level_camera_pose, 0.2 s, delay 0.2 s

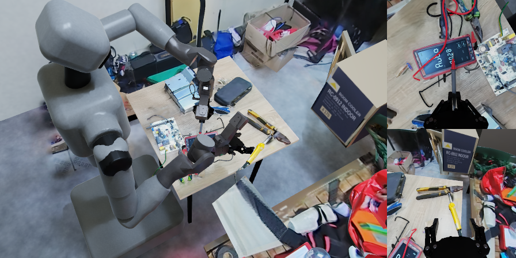R 211 1027 613, 68 57 46, 58 -4 -81, 70. L 50 1107 770, -6 97 -23, -99 -3 14, 9. Camera 1177, 1 84 55, 100 -1 0
R553757403568557546558496419070 L512777442494597477401497514009

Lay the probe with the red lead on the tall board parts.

L505777440498597477402494483000
